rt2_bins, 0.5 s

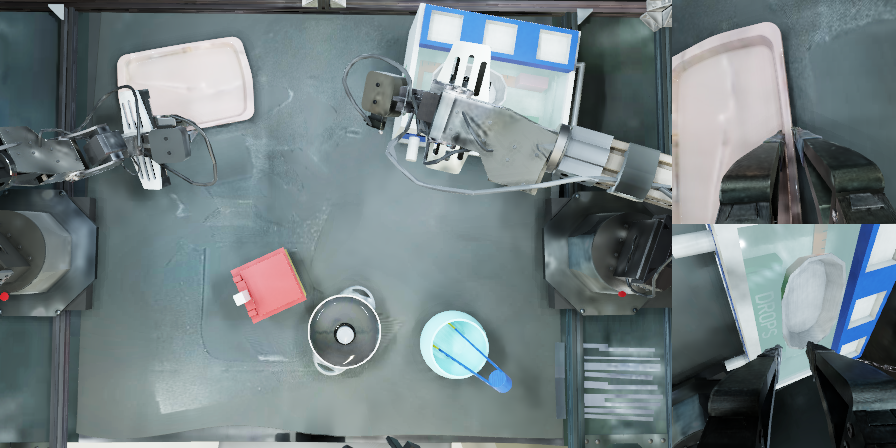R 200 -198 195, 32 -32 -89, 91 -17 39, 17. L 207 221 25, 37 -57 -74, -92 -14 -36, 4. Camera 1 -1 861, 6 -3 -100, 0 -100 3

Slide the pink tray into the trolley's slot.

0 117 111 130 118 142 180 138 120 133 175 131 117 135 255
